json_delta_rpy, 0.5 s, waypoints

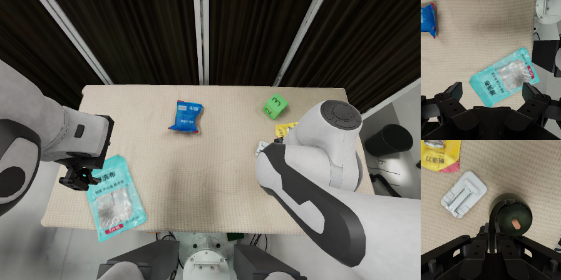R 399 -233 137, 0 1 -100, -92 -39 0, 6. L 330 249 310, 0 2 -100, -100 1 0, 85. Camera 217 -19 775, 36 2 -93, 6 -100 0

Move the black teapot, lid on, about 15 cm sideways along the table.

{"right": {"position": {"x": 0.2, "y": -2.6, "z": -12.0}, "rotation": {"roll": -0.5, "pitch": -0.1, "yaw": -0.1}, "grip": 0.00}}
